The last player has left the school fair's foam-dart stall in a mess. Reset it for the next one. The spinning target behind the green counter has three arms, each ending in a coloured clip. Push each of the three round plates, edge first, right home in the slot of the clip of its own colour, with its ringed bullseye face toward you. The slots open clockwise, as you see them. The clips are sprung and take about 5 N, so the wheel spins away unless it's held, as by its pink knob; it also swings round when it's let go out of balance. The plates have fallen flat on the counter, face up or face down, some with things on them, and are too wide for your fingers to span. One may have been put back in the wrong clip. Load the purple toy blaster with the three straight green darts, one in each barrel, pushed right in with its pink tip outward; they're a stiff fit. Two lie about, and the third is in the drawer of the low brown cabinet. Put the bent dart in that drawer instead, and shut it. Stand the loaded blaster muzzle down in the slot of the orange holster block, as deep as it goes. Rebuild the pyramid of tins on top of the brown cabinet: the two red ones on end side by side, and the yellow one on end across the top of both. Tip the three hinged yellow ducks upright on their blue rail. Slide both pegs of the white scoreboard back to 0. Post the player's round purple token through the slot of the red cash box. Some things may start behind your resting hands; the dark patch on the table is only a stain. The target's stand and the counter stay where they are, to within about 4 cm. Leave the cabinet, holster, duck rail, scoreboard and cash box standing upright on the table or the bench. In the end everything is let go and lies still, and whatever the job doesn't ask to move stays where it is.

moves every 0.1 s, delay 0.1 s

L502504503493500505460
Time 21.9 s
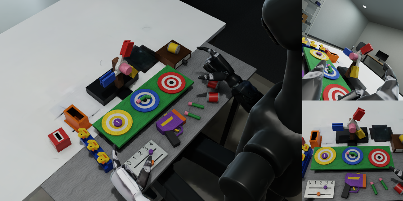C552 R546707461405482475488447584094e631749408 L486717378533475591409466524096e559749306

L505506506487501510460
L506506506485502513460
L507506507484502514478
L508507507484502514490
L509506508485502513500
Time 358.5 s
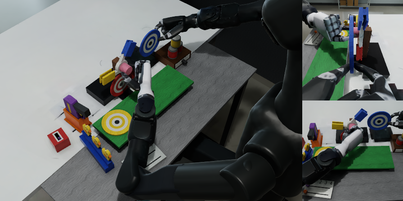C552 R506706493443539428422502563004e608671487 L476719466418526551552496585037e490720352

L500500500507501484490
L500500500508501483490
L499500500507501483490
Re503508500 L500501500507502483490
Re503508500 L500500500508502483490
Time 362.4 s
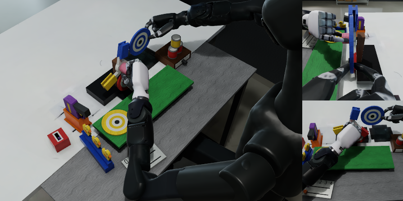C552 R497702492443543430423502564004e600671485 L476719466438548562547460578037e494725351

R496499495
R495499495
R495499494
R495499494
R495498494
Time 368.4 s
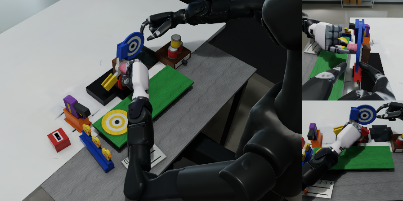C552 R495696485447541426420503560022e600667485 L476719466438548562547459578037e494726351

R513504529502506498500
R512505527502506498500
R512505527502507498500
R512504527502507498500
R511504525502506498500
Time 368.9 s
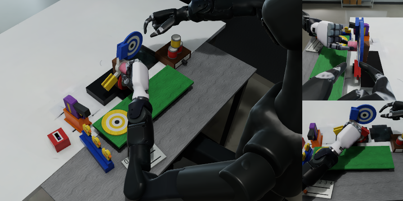C552 R498695489446541427420503560022e602667486 L476719466438548562547459578037e494726351

R509505522502506498500
R507506521502506498500
R506506521502506498500
R506506521502506498500
R506506520502506498500
R505504515501504498500
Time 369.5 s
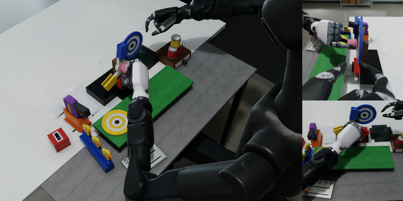C552 R499695491445542427421502561022e603666486 L476719466438548562547459578037e494726351

R503503510501503499500
R501502506
R501502502
hold
hold
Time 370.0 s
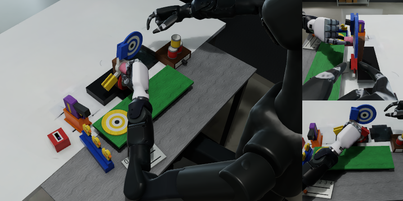C552 R500695494443543430423502564022e604666486 L476719466438548562547459578037e494726351

hold
hold
R509499495504495500500 L500500500500500500525
R518497489507489500500 L500500500500500500525
R518499479509486500500 L500499500500500500515
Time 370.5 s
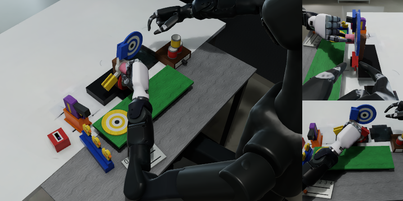C552 R502697493447546429421501561022e605666486 L476719466438548562547459578042e494726351

R513502472511485501500 L499501499500500500506
R507500477507489501500 L499502498
R505500475507489501500 L499502499
R506503469510486501500e503503501 L499502499
R504501475506489502500e503505501
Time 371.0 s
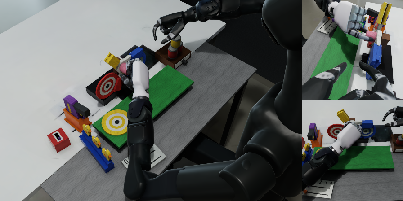C552 R508700483460557428411495545022e608664487 L476719466438548562547459578049e494726352

R504505474506490501475 L504501495
R507513470510487499475 L508501491
R503505475506490501493 L508501493
R499501474507490502500e497505499 L506503491
R499505469512487502500e494506499 L508503489
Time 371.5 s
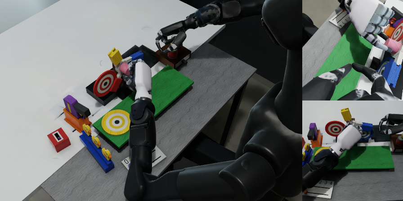C552 R511704470475568432404488524000e608665487 L479718464439547563547458577049e495727349

R499511461512485502500 L508502477
R498516461512485501500 L505502466
R496508473508490501500 L500503472
R494503476506492502500 L492503472
R493503477508492503500 L486500468
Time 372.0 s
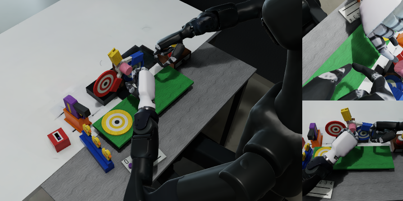C552 R511709457485580441401484504000e605666486 L482718455439547564548458577049e494728341

R493505475509491503500 L482499462
R495503480506493501500e490505497 L486501473
R493502480506493501500e489506496 L488501473
R493507479508493502500 L487499469
R493512475510491501500 L484498463
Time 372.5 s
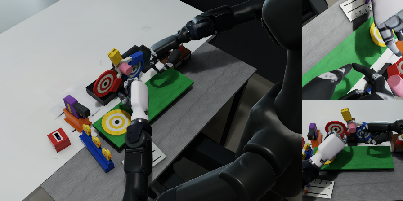C552 R508711449487587453403480490000e600666485 L476717441439548563548459578050e491726327

R494506479506493501500 L486500473
R491502479506494502500 L487500473
R489505479509493503500 L487498469
R488507476511492503500 L483498462
R491503479507494502500 L486500472
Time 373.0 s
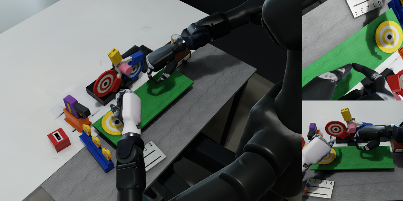C552 R506718442490594466404481477000e594667483 L470716427439548563548458577050e490722313

R490502479506494502500 L487500472
R487505480509494502500 L487499469
R485508478511493502500 L483498462
R488503480507494502500 L487500473
R487503480507494502500 L487501473e507493478
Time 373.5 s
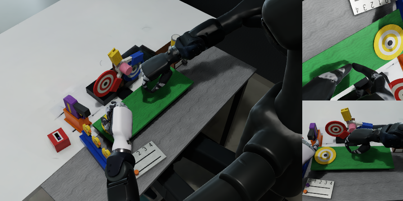C552 R502722435490597479407483467000e585666479 L463714413438547563548459578050e490716300

R484506483510495502500 L487499469e508492475
R481508480512495502500 L483500462
R486503480508495502500 L486503472
R484504481508495502500e480503485 L486502473
R480507484511496502500e476504482 L486500469
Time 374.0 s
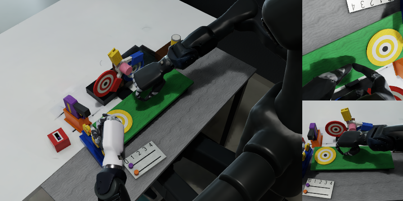C552 R497726429488599493410486459000e577666474 L458713401438547563548459578050e492711290

R477511484512497501500 L482499462
R484506482507496500500 L485501472
R481507484508498500500 L486501472e509493484
R475508488511499500500 L486499468e510492483
R469510488513499500500 L483500462
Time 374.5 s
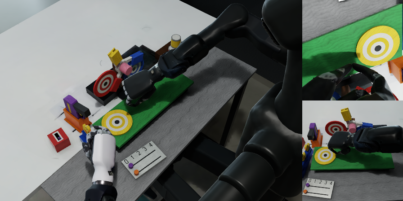C552 R487731427486598511411492455000e567667465 L452712388439547564549459577050e495705281

R478505484509498500500 L487502473
R483503485506499500500 L487502473
R484504489506499500500 L486500469
R483504494506500500500 L483500465
R488503492504500500500 L486501473
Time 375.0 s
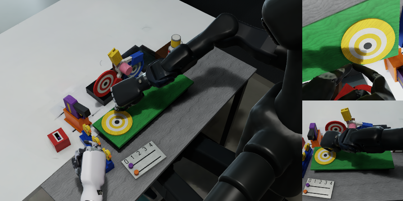C552 R477734425486596525410498456000e559668455 L446711374439547564549458577050e498700275

R486504492505500500500 L493502486
R484506494507500499500 L497501495
R483505493507500499500 L500501498
R490502489504499500500 Le503504500
R494504489
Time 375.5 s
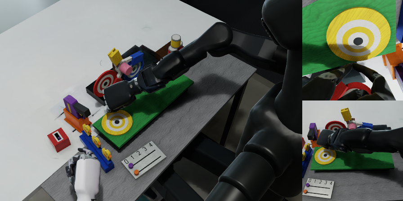C552 R471737426487593534409502458000e554670447 L444711369438547563548459578050e499697273

R495506493502499499500
R496505496
R497505494e498509495
R498507495e499511495
R499509497500500499500
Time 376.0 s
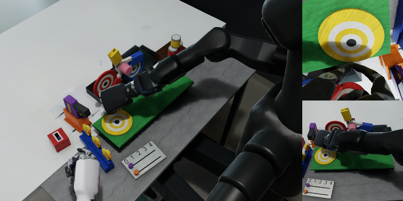C552 R468738424485592537410503457000e552672443 L443711368438548563547459578050e499698272

R499510496
R498509495502500499500
R498507495
R499504494
R500502495
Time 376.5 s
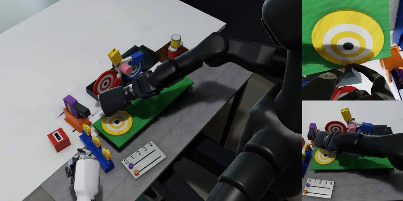C552 R467741424486591539409504459000e551674441 L444711368438548563547459578050e499698272

R501502496
R501502497
R501502498
hold
hold
